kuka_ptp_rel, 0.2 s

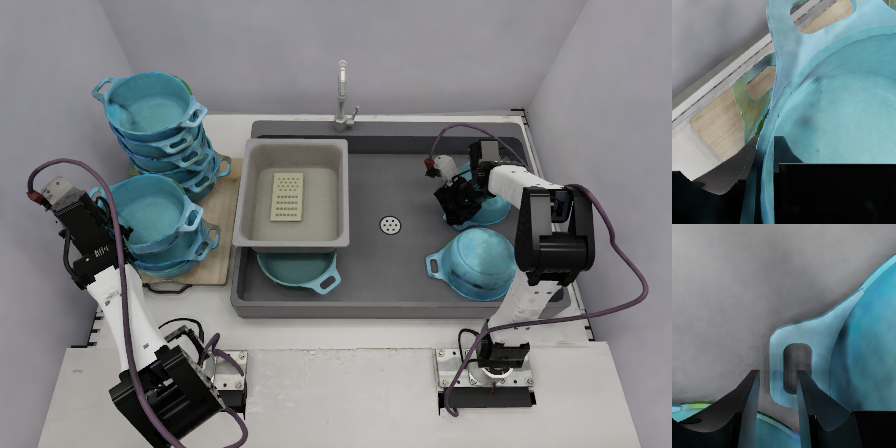R joints -2 106 64 -30 -16 -40, 364 -291 37, 29 28 -92, 71 -70 1, 23. L joints 36 52 42 -23 -3 -12, 238 479 197, 63 54 -57, 73 -66 18, 9. Camera -190 30 975, 50 -2 -87, -1 -100 2

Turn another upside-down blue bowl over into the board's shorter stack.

R: PTP_REL {A1 -0.16, A2 0.15, A3 -0.14, A4 0.26, A5 -0.05, A6 -0.17}
R: GRIP(21.8)
L: PTP_REL {A1 0.02, A2 -0.24, A3 -0.69, A4 0.29, A5 0.22, A6 -0.19}
L: GRIP(0.0)
